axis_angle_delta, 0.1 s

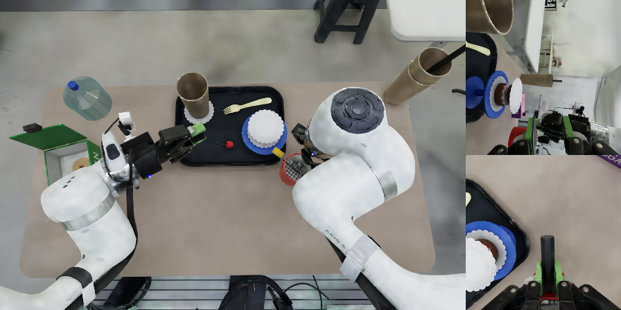R 505 -210 176, 11 -8 -99, -64 -77 -1, 17. L 533 63 240, 51 -85 -13, 13 -7 99, 36. Camera 314 -17 875, 25 1 -97, -1 -100 -1

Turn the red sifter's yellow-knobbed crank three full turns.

right position: 3.7 3.5 1.7; rotation: 0.00 0.01 1.00 16.0; gripper: 0.0
left position: 0.9 -4.8 0.5; rotation: -0.40 -0.58 -0.71 8.6; gripper: 3.6
